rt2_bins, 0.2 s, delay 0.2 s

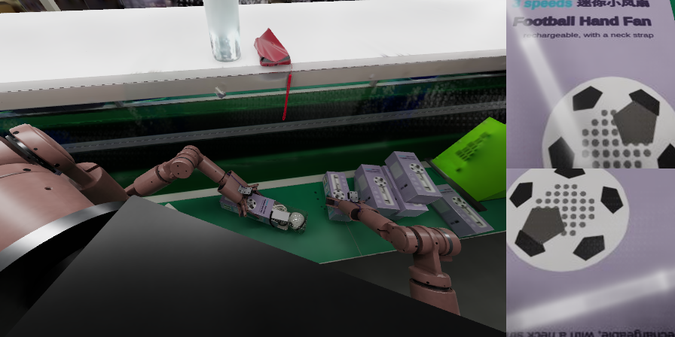R 477 -203 55, 67 16 -73, 23 -97 -1, 78. L 318 86 75, 0 -72 -69, -100 0 0, 78. Base. Head 20 53. Camera 57 22 681, 57 21 -79, 33 -94 -1

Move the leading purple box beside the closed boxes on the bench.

0 127 128 120 128 129 128 22 128 128 119 130 128 129 22 128 128 128 128 128
